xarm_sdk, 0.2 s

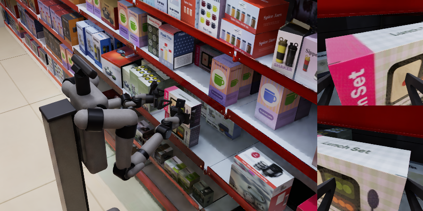R 591 -14 -75, 88 47 -4, 48 -88 2, 90. L 584 154 -88, 91 -40 -6, -40 -92 -1, 90. Base. Camera -445 -1294 1072, 46 69 -56, 83 -55 0
right.set_servo_cartesian([590.9, -13.6, -74.5, 151.3, -87.4, 57.0])
right.set_gripper_position(850)
left.set_servo_cartesian([584.2, 153.7, -88.4, -168.0, -86.2, -35.7])
left.set_gripper_position(850)
base.move(0.0, 0.0, 0.0)

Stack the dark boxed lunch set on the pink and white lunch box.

right.set_servo_cartesian([588.9, -0.7, -77.5, 142.0, -88.9, 68.4])
left.set_servo_cartesian([584.3, 140.3, -86.9, -170.6, -88.5, -35.0])
left.set_gripper_position(846)
base.move(-0.2, 0.0, 0.0)
